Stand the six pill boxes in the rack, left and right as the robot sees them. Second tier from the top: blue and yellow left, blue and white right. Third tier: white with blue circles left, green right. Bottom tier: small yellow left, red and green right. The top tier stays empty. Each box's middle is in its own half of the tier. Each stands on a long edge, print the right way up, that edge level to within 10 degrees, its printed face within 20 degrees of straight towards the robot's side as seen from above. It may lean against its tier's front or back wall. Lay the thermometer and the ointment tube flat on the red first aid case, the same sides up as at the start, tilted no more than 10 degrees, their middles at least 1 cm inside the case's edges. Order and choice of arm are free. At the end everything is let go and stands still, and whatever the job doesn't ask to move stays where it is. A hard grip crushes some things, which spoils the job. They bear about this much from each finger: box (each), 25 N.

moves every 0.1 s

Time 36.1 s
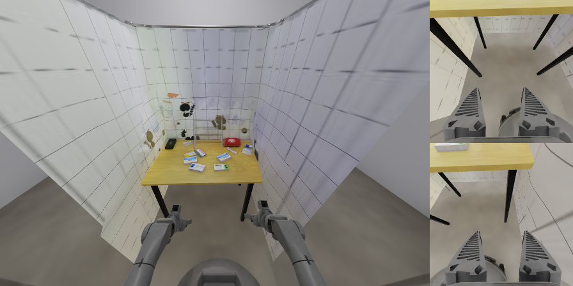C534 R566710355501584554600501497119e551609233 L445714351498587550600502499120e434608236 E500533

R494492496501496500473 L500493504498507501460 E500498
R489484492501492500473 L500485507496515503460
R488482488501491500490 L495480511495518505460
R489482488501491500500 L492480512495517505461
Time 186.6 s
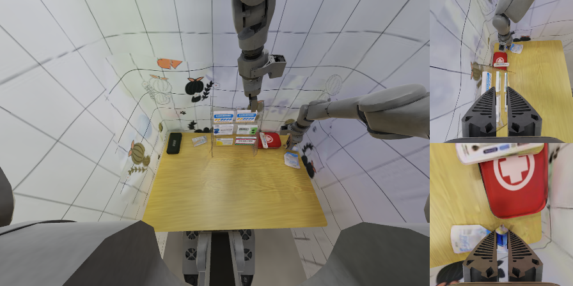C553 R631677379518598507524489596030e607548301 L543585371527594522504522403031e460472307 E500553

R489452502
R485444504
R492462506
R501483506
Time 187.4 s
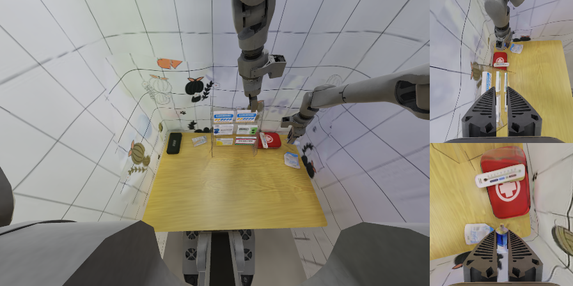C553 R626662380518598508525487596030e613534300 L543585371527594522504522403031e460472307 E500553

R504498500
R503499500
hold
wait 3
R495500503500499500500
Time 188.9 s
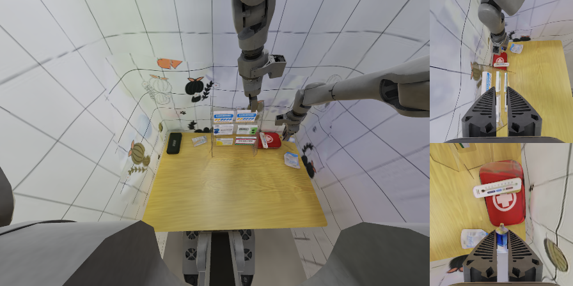C553 R619661385518598509519487597030e609535304 L543585371527594522504522403031e460472307 E500553

R483504509500496501500
R484504509500496501500
R484505508500496500500
R482504508500496500500
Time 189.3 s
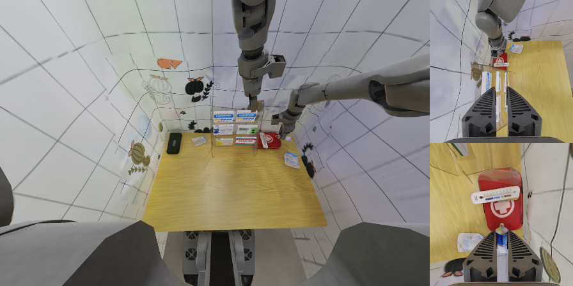C553 R614662389518598511514487598030e605537307 L543585371527594522504522403031e460472307 E500553

R485504506500497501500
R486506505500496501500
R486508506500496501500
R484509507500495501500
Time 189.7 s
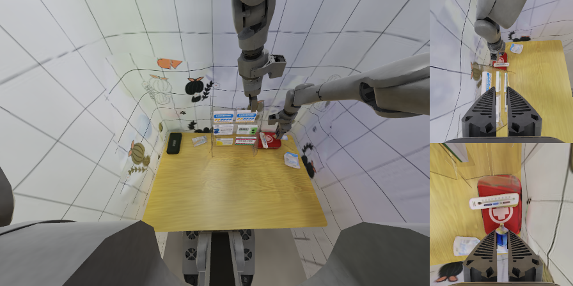C553 R610664392518598512511487599030e603538308 L543585371527594522504522403031e460472307 E500553

R485509506500495501500
R486510505499495501500
R487511504499495500500
R489510502500496500500
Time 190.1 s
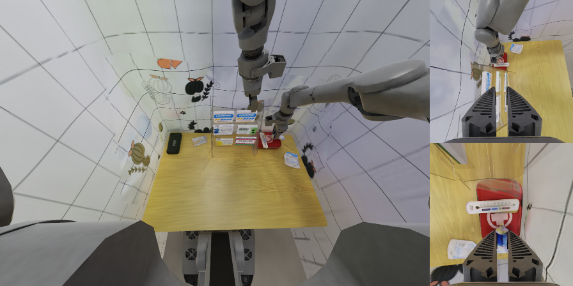C553 R607667394517598512504487599030e600542310 L543585371527594522504522403031e460472307 E500553

R491509501500497501500
R494505501500498501520
R494503500500499501520
R494502500500499501511
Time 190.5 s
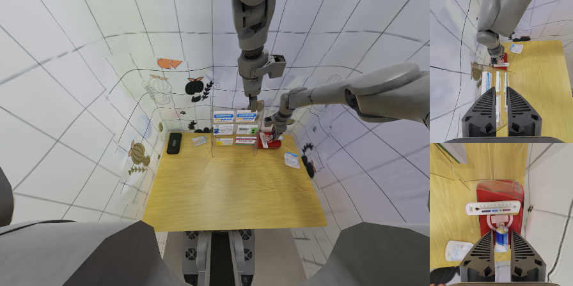C553 R606668394517598512502487599048e599543310 L543585371527594522504522403031e460472307 E500553

R495502500
R495502500
R495501500
R496501500
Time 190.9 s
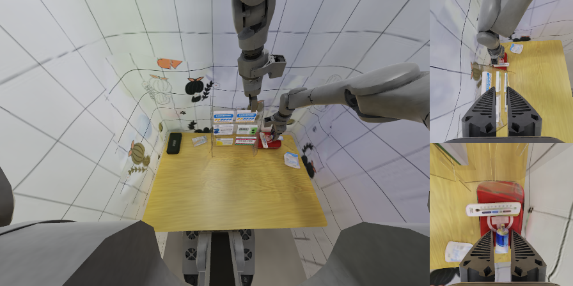C553 R605669394516598513502487599049e599542310 L543585371527594522504522403031e460472307 E500553

R498476501
R499452500
R504437504
R504435505
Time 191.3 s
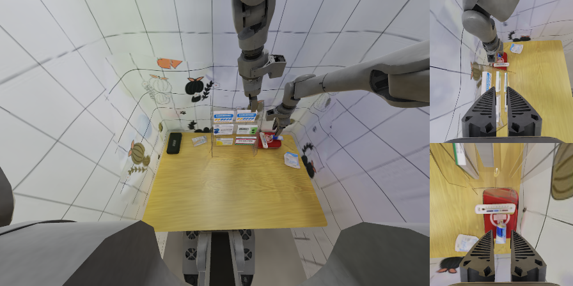C553 R603652393515598512501488599049e604531309 L543585371527594522504522403031e460472307 E500553

R504459504
R504484504
R505497500
R504499499
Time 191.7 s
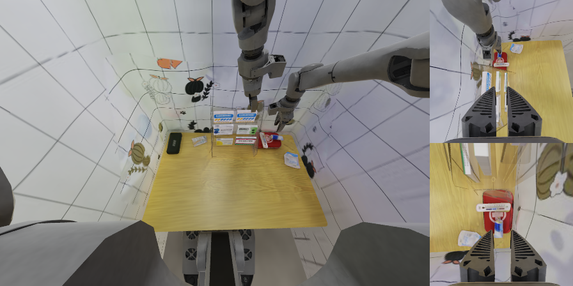C553 R604645395515598513501487599049e606526308 L543585371527594522504522403031e460472307 E500553

R504499499
R504499499
R503499500
R502499500
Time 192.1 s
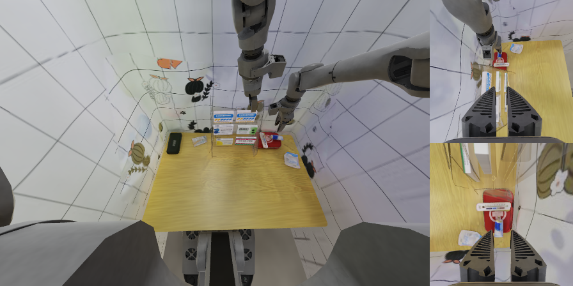C553 R604645395516598513501487599049e606526308 L543585371527594522504522403031e460472307 E500553

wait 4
R508503493500501500500e505499496
R529511476499505500500e518497485
R548522452498509502500e531496471
R554532427497513505500e541497457
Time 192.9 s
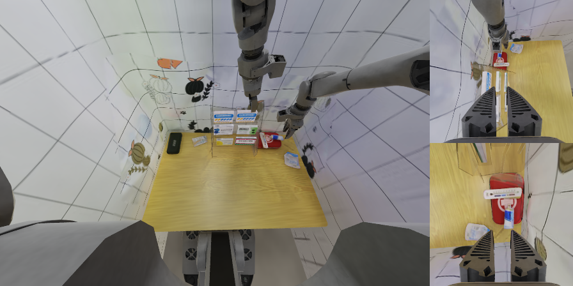C553 R619652380517598509510489599049e615525299 L543585371527594522504522403031e460472307 E500553

R544539408496515508500e543499446
R525542400496516510500e538503441
R502539406497516512500e529506443
R486530425498514511500e520507452
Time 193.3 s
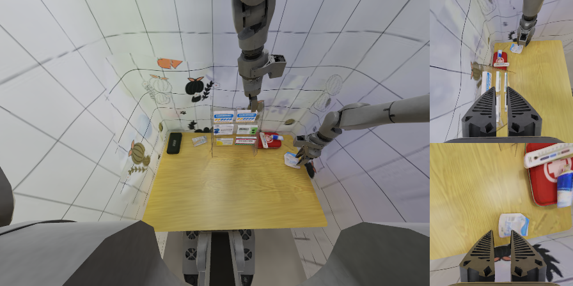C553 R629669341505600501531498595049e628526279 L543585371527594522504522403031e460472307 E500553

R484517456499509508500e511505470
R490506483500504504500e504502487
R494501499
R495500502
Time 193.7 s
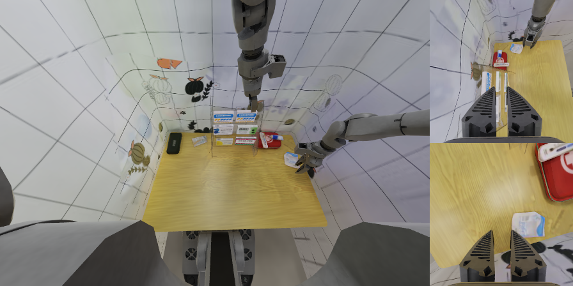C553 R626672333501600500536500593049e630527272 L543585371527594522504522403031e460472307 E500553

R496500501
R496500501
R496500501
R497500501
R498500501
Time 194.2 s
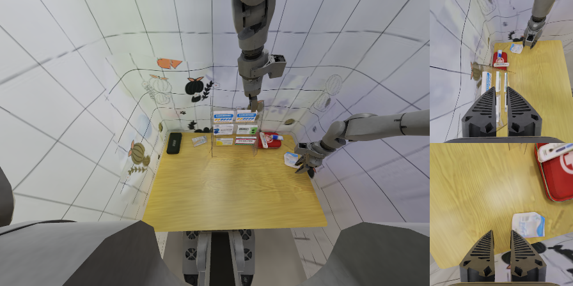C553 R626672333501600500536500593049e630527272 L543585371527594522504522403031e460472307 E500553

R498500500
hold
hold
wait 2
R500506500
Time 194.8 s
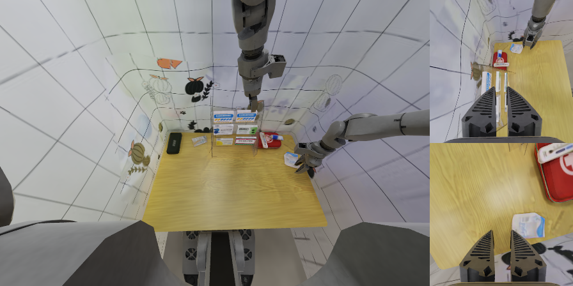C553 R625672333500600500536500593049e630527272 L543585371527594522504522403031e460472307 E500553

R499512500
R500515498
R501516497
R501516498
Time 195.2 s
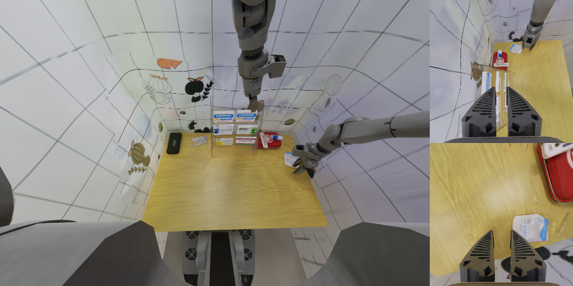C553 R625678334500600501536499593049e629530275 L543585371527594522504522403031e460472307 E500553

R501516498
R500512497
R501509498
R501508501
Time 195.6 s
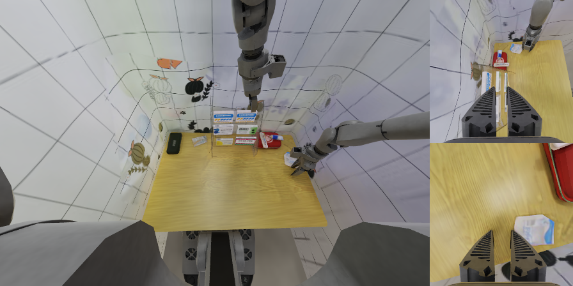C553 R625682333500600500536500593049e628532277 L543585371527594522504522403031e460472307 E500553

R503506506
R505503509
R506501511
R506500512
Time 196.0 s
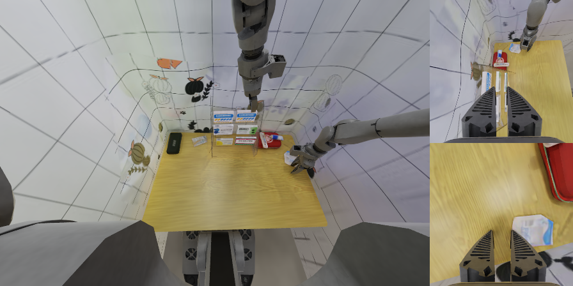C553 R626683337500600501536499593049e627534280 L543585371527594522504522403031e460472307 E500553

R498483501
R491466490
R484453489
R478447492
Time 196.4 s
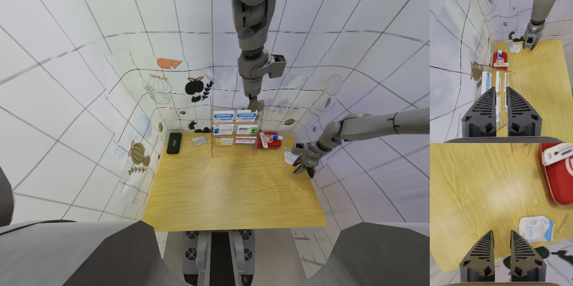C553 R623673332500600498536502593049e630527274 L543585371527594522504522403031e460472307 E500553

R486465500e507492475
R496484509503500500500e503501488
R503498501
R504500499
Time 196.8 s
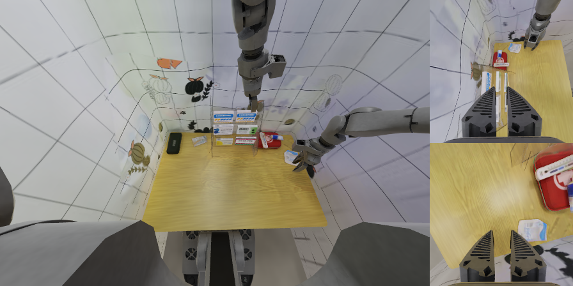C553 R618664332499600500536500593049e631525268 L543585371527594522504522403031e460472307 E500553

R504499500
R504499500
R503500500
hold
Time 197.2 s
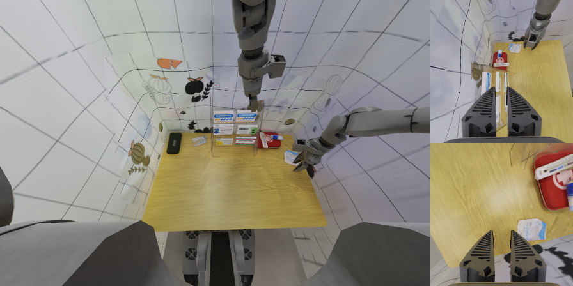C553 R619664333500600501536499593049e631525268 L543585371527594522504522403031e460472307 E500553

hold
hold
hold
hold
